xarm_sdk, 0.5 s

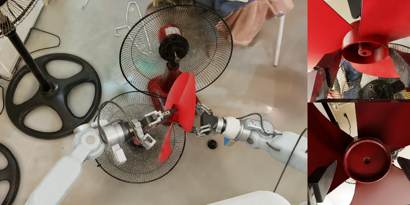R 441 -68 464, 40 88 26, -91 33 25, 86. L 448 -41 470, 20 -96 -21, 10 24 -97, 64. Camera 81 118 1433, 40 -10 -91, -25 -97 0
right.set_servo_cartesian([441.2, -67.5, 463.5, 44.3, 68.9, 112.1])
right.set_gripper_position(720)
left.set_servo_cartesian([447.6, -40.7, 470.3, -102.5, 8.3, -170.3])
left.set_gripper_position(535)

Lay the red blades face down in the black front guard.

right.set_servo_cartesian([434.8, -115.7, 420.9, 63.4, 70.6, 128.3])
right.set_gripper_position(719)
left.set_servo_cartesian([446.6, -28.9, 451.6, -107.2, 10.4, -169.6])
left.set_gripper_position(193)
